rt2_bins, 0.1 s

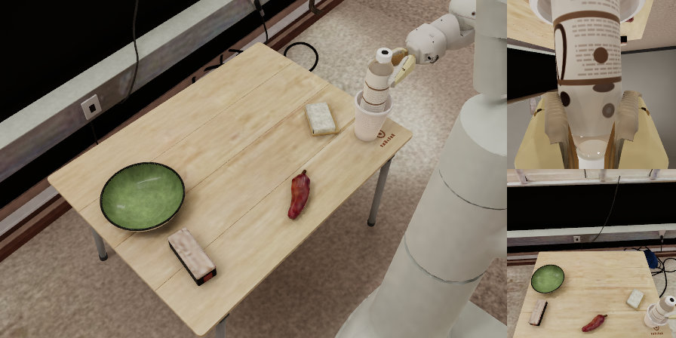R 364 -333 218, 30 92 -25, -94 33 5, 64. Camera -55 588 1027, 43 -46 -78, -73 -68 0

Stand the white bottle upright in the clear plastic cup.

0 128 128 123 128 128 128 212
